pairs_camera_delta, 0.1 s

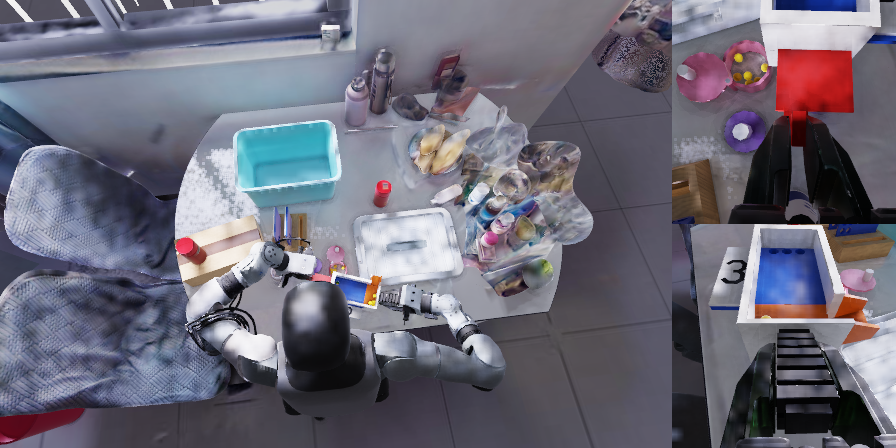R 132 204 979, -88 -3 47, 22 -90 37, 22. L -75 144 995, 59 43 68, -23 90 -37, 8. Camera 1068, -1 -37 -93

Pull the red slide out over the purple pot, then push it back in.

R: position x=+0 y=+1 z=-1 rotation rx=-0.2 ry=-0.2 rz=-0.3 grip=-22 | L: position x=-6 y=+2 z=+0 rotation rx=-0.6 ry=+0.0 rz=+0.3 grip=-8
